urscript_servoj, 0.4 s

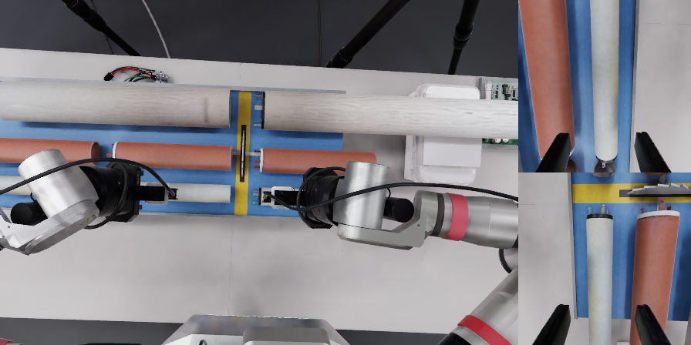R joints -80 -67 75 -129 104 -67 82, 251 -109 255, -3 18 -98, 100 1 -3, 59. L joints -53 93 -57 -129 -95 -58 -51, 247 262 255, -3 -19 -98, -100 -1 4, 59. Camera 309 23 1095, -1 -2 -100, 5 -100 2
servoj([-1.3903, -1.1776, 1.3072, -2.2559, 1.8135, -1.1755, 1.4373]) # right
rq_move(81) # right
servoj([-0.9324, 1.6300, -1.0006, -2.2447, -1.6616, -1.0083, -0.8856]) # left
rq_move(81) # left

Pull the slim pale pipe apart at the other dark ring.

halt
